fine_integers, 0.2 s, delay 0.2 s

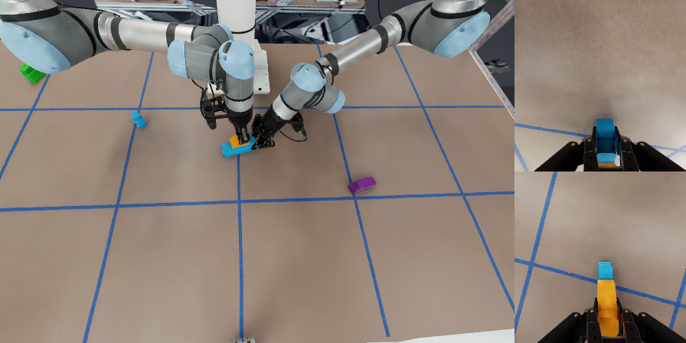R 399 1 82, 0 0 -100, -97 -25 0, 31. L 387 47 24, 13 -49 -86, 97 25 0, 32. Camera 805 4 703, -41 7 -91, 6 100 5
39908,112,8187,24799,-19277,-1,3140,38711,4696,2376,16485,21239,-4457,3170

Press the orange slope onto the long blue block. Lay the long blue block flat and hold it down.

39815,8,7535,24784,-19250,11,1527,38617,4883,2189,16492,21298,-4431,1488
